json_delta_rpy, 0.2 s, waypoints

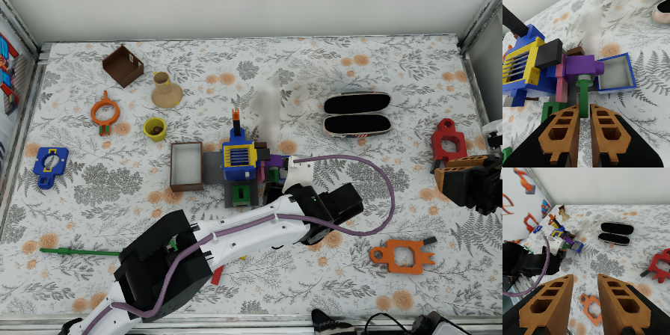R 265 -321 250, 58 59 -56, 49 -80 -33, 30. L 315 -50 55, 68 27 -69, 1 -93 -36, 8. Camera 5 -2 845, 42 0 -91, -1 -100 -1

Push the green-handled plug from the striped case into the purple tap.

{"right": {"position": {"x": -0.2, "y": 0.2, "z": 0.2}, "rotation": {"roll": 0.0, "pitch": -0.1, "yaw": 0.1}}, "left": {"position": {"x": 2.4, "y": -0.5, "z": -1.4}, "rotation": {"roll": -0.3, "pitch": -0.6, "yaw": 0.1}, "grip": 0.00}}
